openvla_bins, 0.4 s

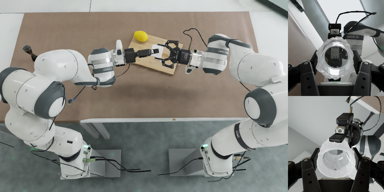R 68 -225 1067, -98 -19 -2, -19 97 13, 64. L 66 -225 1065, 99 -14 -4, -2 13 -99, 59. Camera 1148, 1 -39 -92

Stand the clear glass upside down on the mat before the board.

128 128 128 128 128 128 255 128 128 128 127 127 128 55
